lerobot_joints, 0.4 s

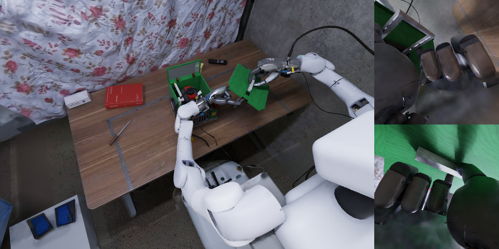R joints -58 -63 3 -90 10 59 37, 445 -220 294, 3 59 -81, -81 -46 -37, 10, tips -57 -152 228, -58 -171 227, -25 -142 141, -5 -144 132, 11 -151 128. L joints 29 12 36 -65 -18 -28 -56, 419 -145 245, -79 -61 -12, 62 -76 -22, 63, tips -78 128 218, -82 207 221, -35 149 126, -22 154 116, -3 163 109. Camera 30 341 963, 46 -23 -86, -45 -89 0
{"right_j1.pos": -57.9, "right_j2.pos": -63.4, "right_j3.pos": 3.2, "right_j4.pos": -89.7, "right_j5.pos": 9.6, "right_j6.pos": 58.9, "right_j7.pos": 37.3, "right_grip.pos": 10, "right_thumb_x.pos": -57.1, "right_thumb_y.pos": -151.9, "right_thumb_z.pos": 228.0, "right_index_x.pos": -58.4, "right_index_y.pos": -171.2, "right_index_z.pos": 226.7, "right_middle_x.pos": -25.0, "right_middle_y.pos": -142.1, "right_middle_z.pos": 141.5, "right_ring_x.pos": -5.2, "right_ring_y.pos": -143.6, "right_ring_z.pos": 131.6, "right_little_x.pos": 11.1, "right_little_y.pos": -150.8, "right_little_z.pos": 128.0, "left_j1.pos": 28.8, "left_j2.pos": 11.8, "left_j3.pos": 35.8, "left_j4.pos": -65.0, "left_j5.pos": -18.4, "left_j6.pos": -27.8, "left_j7.pos": -55.6, "left_grip.pos": 67, "left_thumb_x.pos": -78.0, "left_thumb_y.pos": 128.0, "left_thumb_z.pos": 217.6, "left_index_x.pos": -81.5, "left_index_y.pos": 207.0, "left_index_z.pos": 221.0, "left_middle_x.pos": -34.9, "left_middle_y.pos": 149.4, "left_middle_z.pos": 125.5, "left_ring_x.pos": -21.6, "left_ring_y.pos": 153.7, "left_ring_z.pos": 116.2, "left_little_x.pos": -2.6, "left_little_y.pos": 162.6, "left_little_z.pos": 108.5}

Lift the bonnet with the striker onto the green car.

{"right_j1.pos": -57.7, "right_j2.pos": -63.3, "right_j3.pos": 3.0, "right_j4.pos": -89.7, "right_j5.pos": 9.9, "right_j6.pos": 59.2, "right_j7.pos": 37.5, "right_grip.pos": 0, "right_thumb_x.pos": -57.3, "right_thumb_y.pos": -151.7, "right_thumb_z.pos": 228.2, "right_index_x.pos": -58.3, "right_index_y.pos": -171.0, "right_index_z.pos": 226.6, "right_middle_x.pos": -25.0, "right_middle_y.pos": -142.1, "right_middle_z.pos": 141.5, "right_ring_x.pos": -5.2, "right_ring_y.pos": -143.6, "right_ring_z.pos": 131.6, "right_little_x.pos": 11.0, "right_little_y.pos": -151.0, "right_little_z.pos": 127.9, "left_j1.pos": 27.6, "left_j2.pos": 10.3, "left_j3.pos": 36.2, "left_j4.pos": -62.1, "left_j5.pos": -18.0, "left_j6.pos": -28.9, "left_j7.pos": -55.7, "left_grip.pos": 22, "left_thumb_x.pos": -78.0, "left_thumb_y.pos": 127.9, "left_thumb_z.pos": 217.6, "left_index_x.pos": -81.4, "left_index_y.pos": 206.8, "left_index_z.pos": 221.0, "left_middle_x.pos": -34.9, "left_middle_y.pos": 149.4, "left_middle_z.pos": 125.5, "left_ring_x.pos": -21.6, "left_ring_y.pos": 153.7, "left_ring_z.pos": 116.2, "left_little_x.pos": -2.6, "left_little_y.pos": 162.6, "left_little_z.pos": 108.5}
